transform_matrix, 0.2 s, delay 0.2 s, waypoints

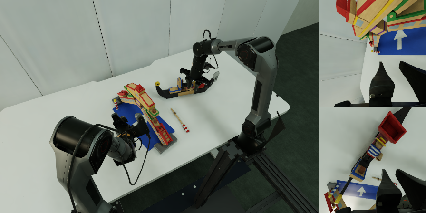R 349 -272 105, -2 8 -100, -91 -42 -1, 30. L 293 117 130, 83 -26 -49, -54 -17 -82, 45. Camera -179 207 804, 55 -30 -78, -48 -88 0
right matrix: 0.417 -0.909 -0.024 0.349 -0.905 -0.417 0.077 -0.272 -0.080 -0.010 -0.997 0.105; gripper: 0.030
left matrix: -0.128 -0.539 0.832 0.293 -0.952 -0.169 -0.257 0.117 0.279 -0.825 -0.491 0.130; gripper: 0.045

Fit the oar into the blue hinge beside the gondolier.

right matrix: 0.914 -0.405 -0.003 0.310 -0.405 -0.914 0.004 -0.196 -0.004 -0.002 -1.000 0.091
left matrix: -0.134 -0.569 0.811 0.287 -0.959 -0.130 -0.250 0.118 0.248 -0.812 -0.529 0.118
